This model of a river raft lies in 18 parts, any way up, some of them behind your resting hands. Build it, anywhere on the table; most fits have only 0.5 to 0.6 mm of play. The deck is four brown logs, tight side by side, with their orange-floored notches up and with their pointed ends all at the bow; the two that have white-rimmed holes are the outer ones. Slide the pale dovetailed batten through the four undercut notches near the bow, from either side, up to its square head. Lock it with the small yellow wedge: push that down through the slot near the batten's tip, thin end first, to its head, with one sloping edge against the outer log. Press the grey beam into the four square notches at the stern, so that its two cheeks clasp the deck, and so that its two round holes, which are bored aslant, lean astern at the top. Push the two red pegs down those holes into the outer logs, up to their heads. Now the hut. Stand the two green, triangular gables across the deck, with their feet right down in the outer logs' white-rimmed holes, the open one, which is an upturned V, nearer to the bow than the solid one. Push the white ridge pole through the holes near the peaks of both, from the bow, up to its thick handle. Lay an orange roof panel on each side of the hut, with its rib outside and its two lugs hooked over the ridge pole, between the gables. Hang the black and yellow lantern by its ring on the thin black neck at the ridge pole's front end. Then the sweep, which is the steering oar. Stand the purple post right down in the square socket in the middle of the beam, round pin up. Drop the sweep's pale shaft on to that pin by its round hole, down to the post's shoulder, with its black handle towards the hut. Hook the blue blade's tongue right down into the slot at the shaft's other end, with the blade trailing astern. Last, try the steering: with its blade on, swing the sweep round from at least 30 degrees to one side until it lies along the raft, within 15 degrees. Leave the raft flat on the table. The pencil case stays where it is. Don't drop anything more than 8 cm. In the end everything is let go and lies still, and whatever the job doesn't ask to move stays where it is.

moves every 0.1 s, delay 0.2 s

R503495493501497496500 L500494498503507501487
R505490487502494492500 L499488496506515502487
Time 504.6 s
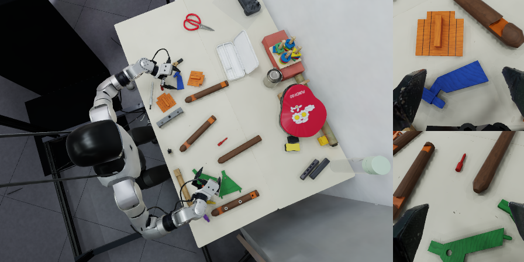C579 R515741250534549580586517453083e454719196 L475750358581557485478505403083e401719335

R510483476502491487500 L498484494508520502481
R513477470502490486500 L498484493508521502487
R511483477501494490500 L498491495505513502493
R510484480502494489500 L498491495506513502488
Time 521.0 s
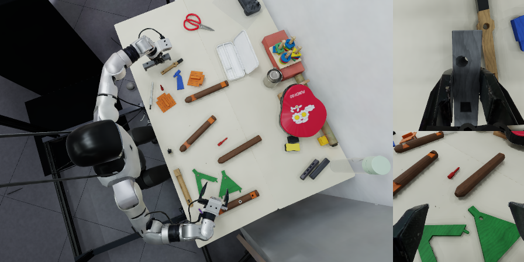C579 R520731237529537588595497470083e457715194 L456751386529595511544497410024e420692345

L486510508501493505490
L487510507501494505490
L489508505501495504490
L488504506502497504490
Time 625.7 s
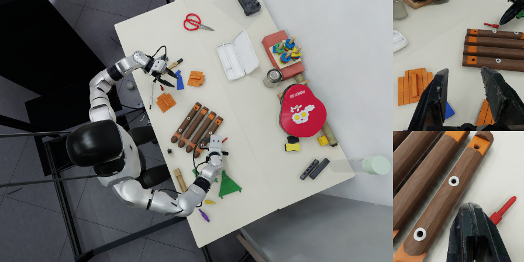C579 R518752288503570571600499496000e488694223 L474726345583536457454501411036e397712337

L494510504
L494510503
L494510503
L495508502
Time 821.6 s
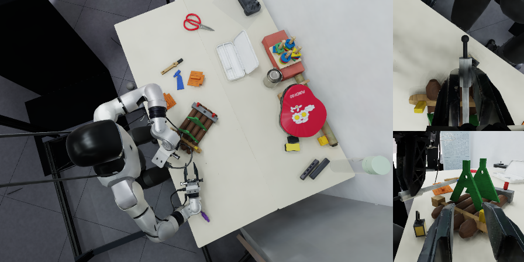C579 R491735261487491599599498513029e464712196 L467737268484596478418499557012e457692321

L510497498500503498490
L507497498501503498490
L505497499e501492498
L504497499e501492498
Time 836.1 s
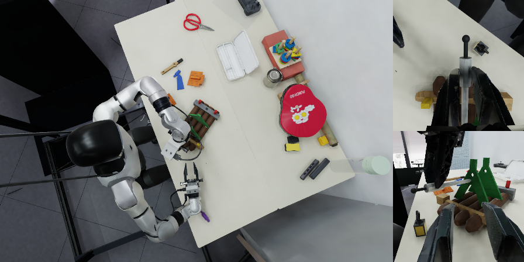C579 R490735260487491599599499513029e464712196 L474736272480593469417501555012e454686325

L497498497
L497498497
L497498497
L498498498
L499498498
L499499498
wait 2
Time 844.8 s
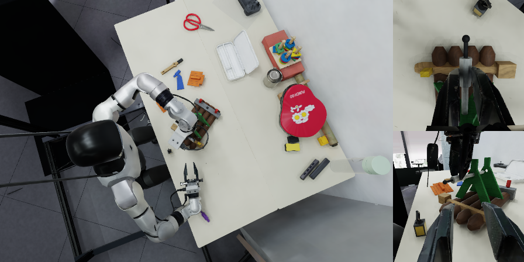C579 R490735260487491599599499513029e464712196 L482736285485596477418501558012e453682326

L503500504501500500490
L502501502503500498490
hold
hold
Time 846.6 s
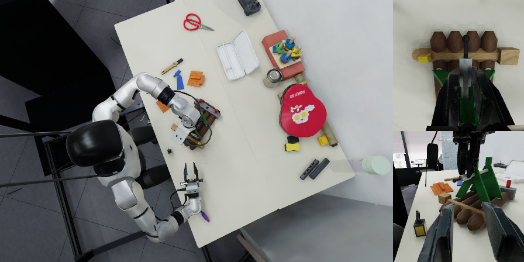C579 R490735260487491599599499513029e464712196 L485736290486597479419501558012e453681326

hold
L500500500499498501514
L500500500500498501510
L500500500500499501508
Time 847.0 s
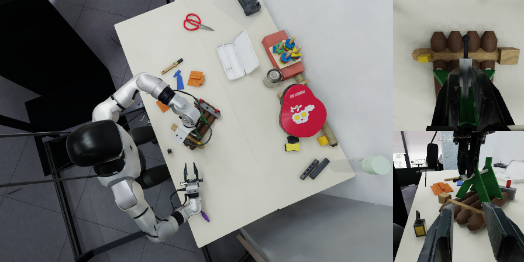C579 R490735260487491599599499513029e464712196 L486736290486597479418501558013e453681326

hold
hold
hold
L492500489
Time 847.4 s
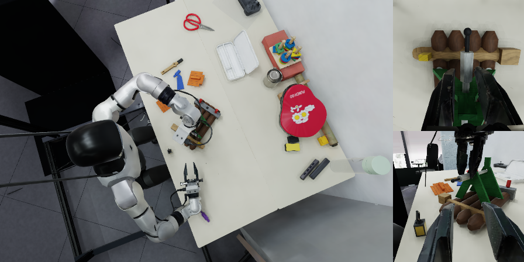C579 R490735260487491599599499513029e464712196 L486736290486597479417501556021e453680326

L485500479500501499500
L480500472
L481500473
L486500481500501500500
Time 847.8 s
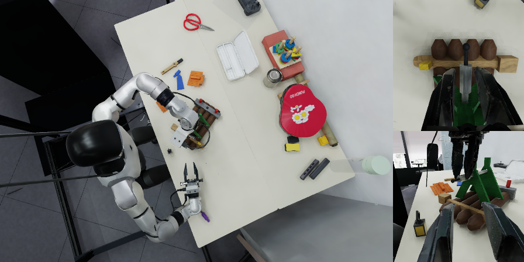C579 R490735260487491599599499513029e464712196 L482736284486597479418501557021e453679325

L493500490500501500478
L498499496500501499478
L500499497500500499490
L501499498
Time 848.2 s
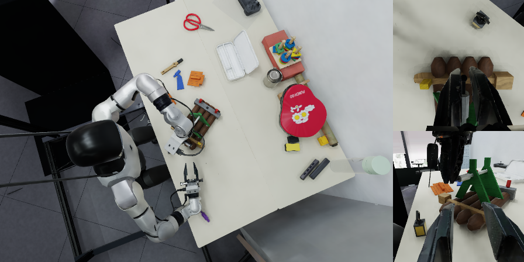C579 R490735260487491599599499513029e464712196 L478737280486597480418500558000e453678324

hold
hold
L502499502
L504499504
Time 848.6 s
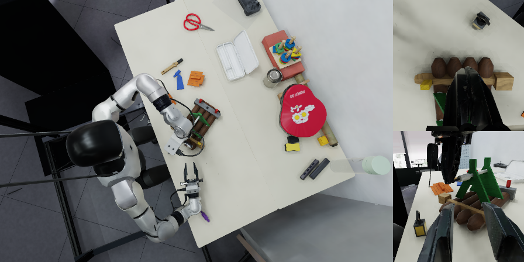C579 R490735260487491599599499513029e464712196 L478737280486597480418500558000e454678324

L505499507
L506500508
L506501509
L506501509
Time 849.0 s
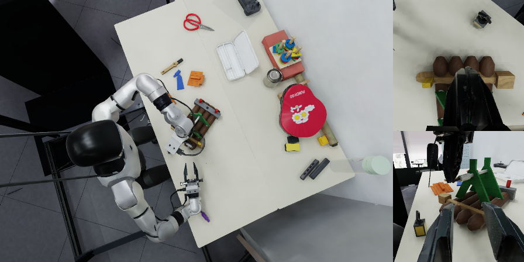C579 R490735260487491599599499513029e464712196 L479736281486597479418501558000e453678324

L506501510
L505502510
L502502506
L499502501
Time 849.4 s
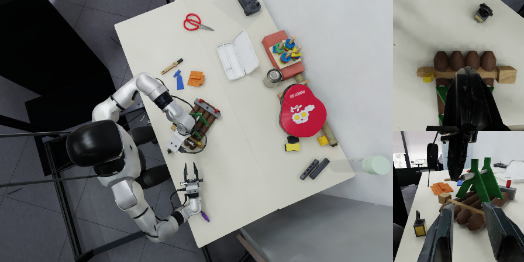C579 R490735260487491599599499513029e464712196 L481736283486597478419502558000e453678325

L496502498
L495502496
L496502497
L498501498
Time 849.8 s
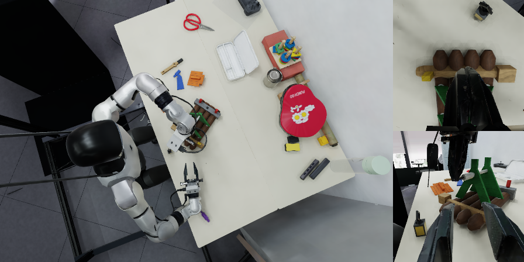C579 R490735260487491599599499513029e464712196 L481736282487597479418501558000e453678325

hold
hold
hold
L502501504
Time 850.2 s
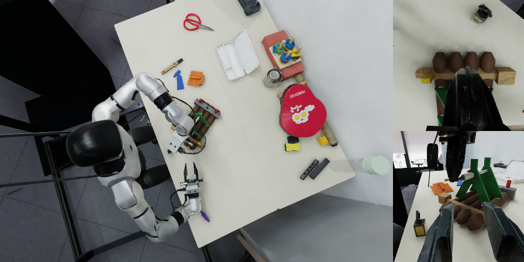C579 R490735260487491599599499513029e464712196 L480736282487597479418501558000e453678325

L504501508
L506501510
L506501511
L506502511
L506502511
L502503506
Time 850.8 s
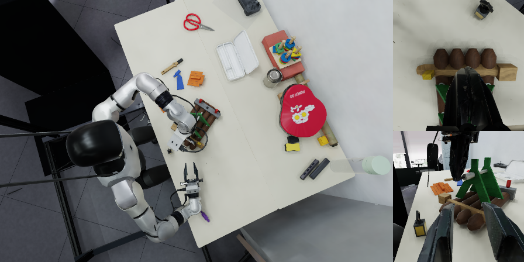C579 R490735260487491599599499513029e464712196 L482736284486597478419502558000e453679325

L500502503
L498503500
L497502498
L496502496
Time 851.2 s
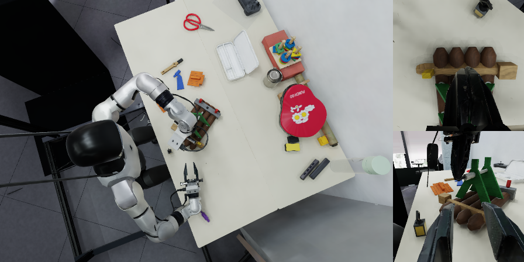C579 R490735260487491599599499513029e464712196 L482736284486597478419501558000e453679325

L497501498
L498501499
hold
hold
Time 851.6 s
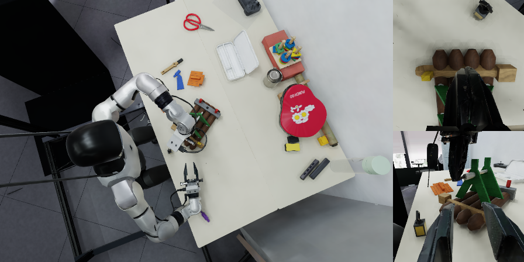C579 R490735260487491599599499513029e464712196 L481736283487597479419501558000e453679325

hold
R508499494495505500500 L499495503501508498514
R516498488489510501500 L498490504501515495512
R524497481486512501500 L497487507502520492521
R528496479487512502500 L497487508502520491513
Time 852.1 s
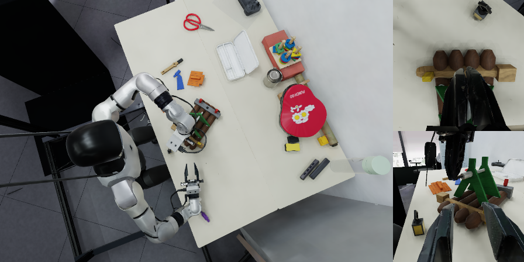C579 R494735258493496600600499507029e464709195 L480735283487597480423502563011e452678325

R523496483491509501500 L497490505502515494507
R527494481492510501500 L497492505502515495513
R530493479491510501500 L496492506502515494512
R530493478491510501500 L497492507502515494507
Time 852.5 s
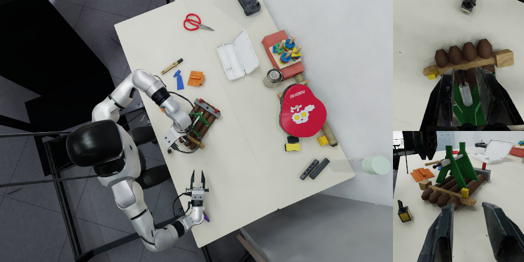C579 R501734252504511599600501496029e464701191 L479731285490598484436506577028e450676327

R532493477490512501500 L496493508502516493511
R533494475489513501500 L495493509502517493511
R529494478491511500500 L496494508501514494507
R526495481490512500500 L495495508502516494500
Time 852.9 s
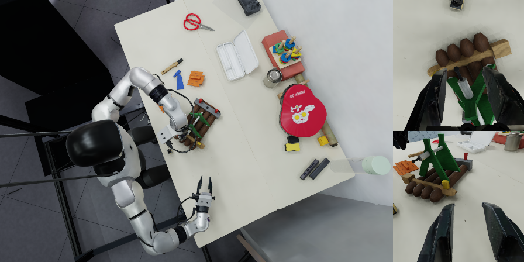C579 R511733244515524596599501484029e464695190 L477729288495599487452509587044e448674329

R525495481488513500500 L495496510502519493500e491494506
R518495487490510500500 L493497513502521491500
R509497495496505500500 L492500514503522492500
R503499499 L490505514503522493500
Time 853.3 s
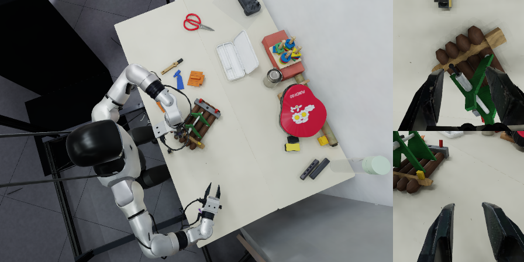C579 R519732237527536589596498471029e465690190 L476726291501599488472512595045e445673331

R503498498 L491506513503523493500
R503498498 L492508513503522492500
R503498498 L492510513503522492500
R502498499 L493513512503522492500
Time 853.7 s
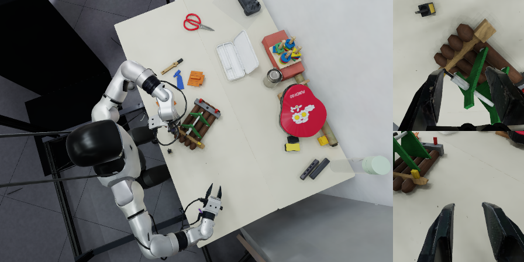C579 R519732238528537589596499471029e465689190 L473728296507599489498511599045e441674334

R502498499 L493516512503523492500
R502499499 L494519511503523491500
L495522511504522491500
L497524510504521491500
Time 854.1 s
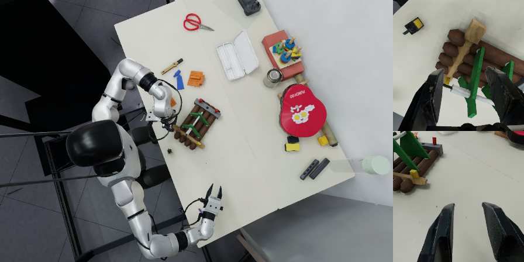C579 R520731237528537589595498470029e465689190 L471733300513598488524508597045e438678337

L499523508503519492500
L501519507503515493500
L502515505503511494500
L501514504502508495500e497516503
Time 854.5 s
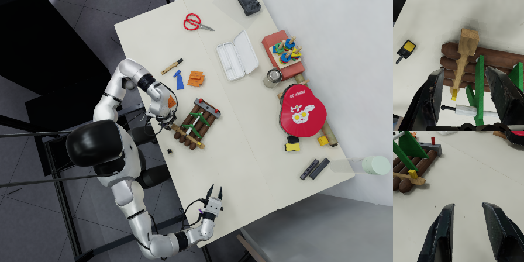C579 R520731237529537588595498470029e465689190 L470741302518597486545504589045e436684340

L500513503502506497500e498515502
L501510502501506497500
L502508501501505497500
L500509502501505498500
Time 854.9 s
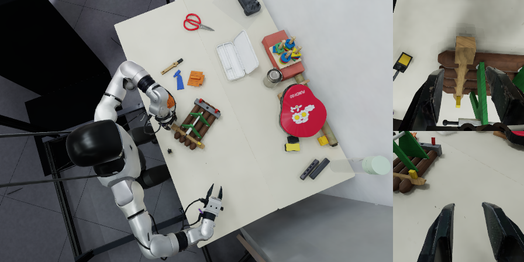C579 R520731237529536589595498470029e465689190 L470745303521597486552501585045e435689341

L499510502502505498500
L499508501501504499500
L499505501
L499503501
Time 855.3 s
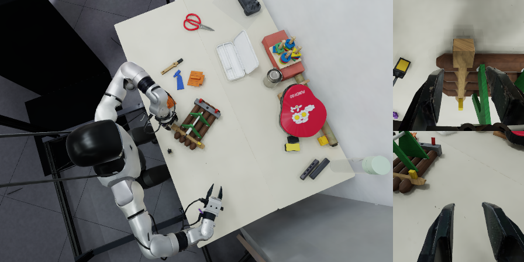C579 R520731237529536589595498470029e465689190 L470748303523596485557499582045e435690341

L499503501
L499503501
L499502501
L499502501
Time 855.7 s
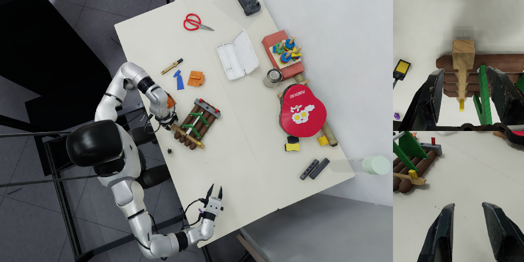C579 R520731237529536589595498470029e465689190 L470748303523596485557499582045e435691341

hold
hold
hold
hold
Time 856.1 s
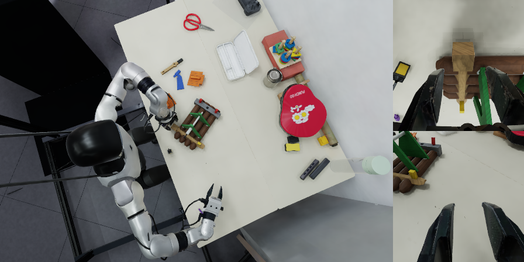C579 R520731237529536589595498470029e465689190 L470748303523596485557499582045e435692341

L501507498
L502514497
L503519496500499500493
L504521498501499500493
L503517499
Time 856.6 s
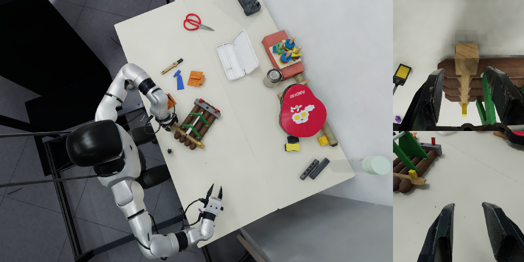C579 R520731237529536589595498470029e465689190 L470752302522596485558500581043e436694340

L503514501
L502512501
L502512500
L501508500500500501477
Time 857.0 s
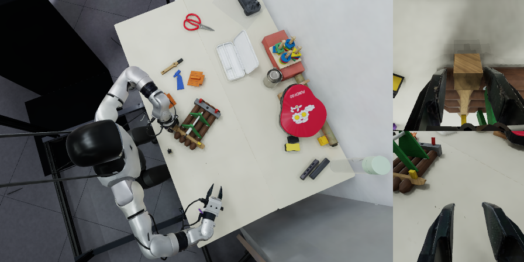C579 R520731237529536589595498470029e465689190 L471757301523596485557499582039e437697339

L500504501500500501477
L499502501500499501486
L499501501500500500491
L499501501500500500491
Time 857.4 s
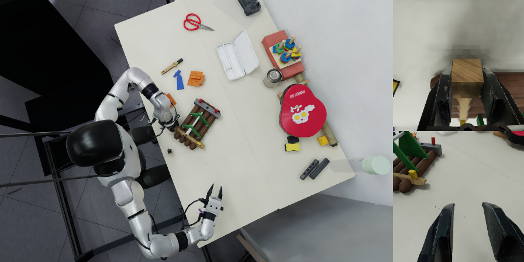C579 R520731237529536589595498470029e465689190 L472759301522596485557499582026e437698339

L498501500500500500491
L496501497
L492501494
L490501491
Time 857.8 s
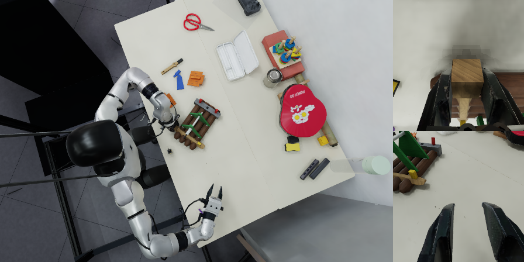C579 R520731237529536589595498470029e465689190 L472759301523596485557499582026e437698339

L487501488
L485501486499501503490
L484502485498502503490
L484502484498502503490
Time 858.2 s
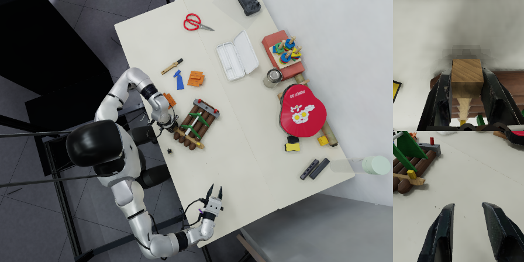C579 R520731237529536589595498470029e465689190 L470759300525596488556496583026e437699339

L484502484498502503490
L483502484498502503490
L483502484498502503490
L486501487497502503490
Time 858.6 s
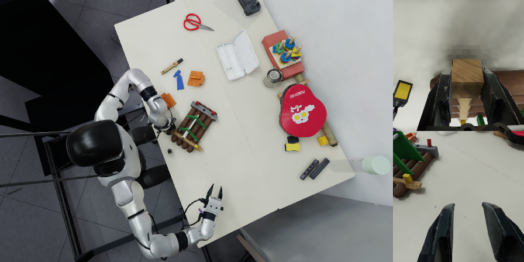C579 R520731237529536589595498470029e465689190 L468759297526596488556495583026e437700339

L489501491498502503490
L493502495498502503490
L495502497498502503490
L495502497498502503514
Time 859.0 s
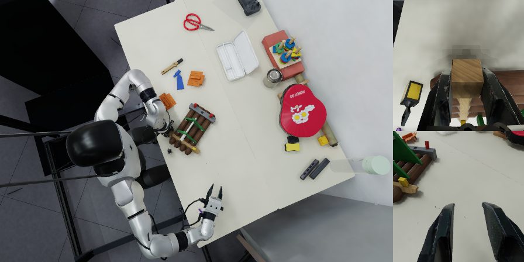C579 R520731237529536589595498470029e465689190 L466759295525596488556496583026e437701338

L496501497498501503514
L496501498499501502510
L498500499
L498500498
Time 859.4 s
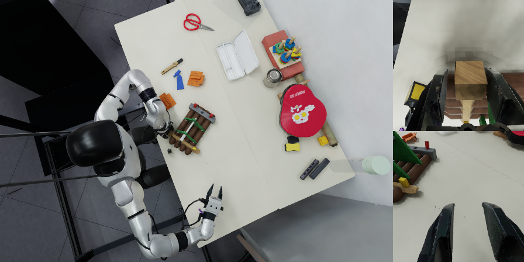C579 R520731237529536589595498470029e465689190 L465759295523596486557498582038e437701338

L498500498
L498500498
L498495499
L498490500
L497483501
L497478502
